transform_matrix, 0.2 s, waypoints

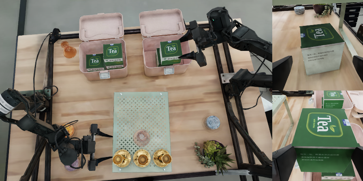R 145 -192 211, -2 88 -47, 100 0 -3, 66. L -221 136 78, -7 -95 -30, -100 9 -3, 79. Camera -258 20 1020, 28 -1 -96, -9 -100 -1
right matrix: 0.025 1.000 -0.017 0.145 0.470 0.004 0.883 -0.192 0.883 -0.030 -0.469 0.211; gripper: 0.066
left matrix: -0.054 -0.996 -0.074 -0.221 -0.301 0.087 -0.950 0.136 0.952 -0.029 -0.304 0.078; gripper: 0.079

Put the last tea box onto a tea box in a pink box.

right matrix: 0.012 1.000 -0.018 0.183 0.431 0.011 0.902 -0.190 0.902 -0.018 -0.431 0.202; gripper: 0.056
left matrix: -0.053 -0.996 -0.075 -0.221 -0.300 0.087 -0.950 0.136 0.952 -0.028 -0.303 0.078; gripper: 0.081
